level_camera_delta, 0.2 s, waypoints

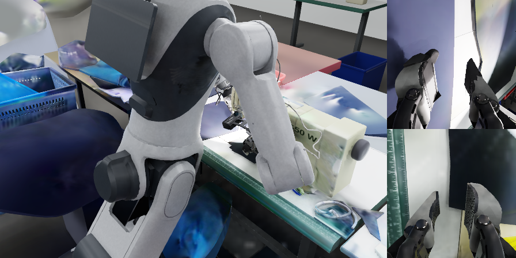R 203 740 1075, -13 86 49, 72 -26 65, 28. L 218 755 1359, 54 75 -38, 41 -63 -65, 27. Camera 796, 0 52 86, 100 0 0

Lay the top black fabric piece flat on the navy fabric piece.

R500499500501501500500 L560495520502499504502
